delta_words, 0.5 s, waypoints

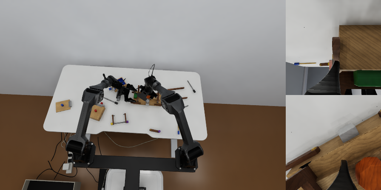R 63 1118 576, -1 100 -2, -81 1 58, 59. L -35 1140 589, 76 64 -7, 9 0 100, 84. Camera 1200, 2 89 46, 100 -2 0

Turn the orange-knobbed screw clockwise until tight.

R right 2 up 4 away 4 tipaway 1 ccw 2 open 1 L right 0 tipaway 0 close 8
